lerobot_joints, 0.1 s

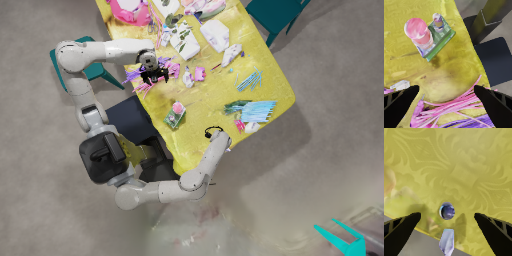R joints 16 -68 -55 -70 35 -2 51, 497 -193 53, 0 0 -100, 86 50 0, 81. L joints 111 51 -94 -103 -56 -13 -62, 357 268 242, -9 -26 -96, -94 34 0, 82. Camera 324 -162 1429, 6 9 -99, 87 -49 1
{"right_j1.pos": 16.0, "right_j2.pos": -68.1, "right_j3.pos": -55.4, "right_j4.pos": -70.0, "right_j5.pos": 35.4, "right_j6.pos": -2.3, "right_j7.pos": 51.1, "right_grip.pos": 99, "left_j1.pos": 111.3, "left_j2.pos": 50.8, "left_j3.pos": -94.1, "left_j4.pos": -103.0, "left_j5.pos": -55.7, "left_j6.pos": -13.3, "left_j7.pos": -62.1, "left_grip.pos": 100}

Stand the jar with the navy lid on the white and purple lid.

{"right_j1.pos": 16.0, "right_j2.pos": -68.0, "right_j3.pos": -55.6, "right_j4.pos": -70.1, "right_j5.pos": 35.4, "right_j6.pos": -2.3, "right_j7.pos": 50.9, "right_grip.pos": 100, "left_j1.pos": 111.3, "left_j2.pos": 50.8, "left_j3.pos": -94.1, "left_j4.pos": -103.0, "left_j5.pos": -55.7, "left_j6.pos": -13.3, "left_j7.pos": -62.1, "left_grip.pos": 100}
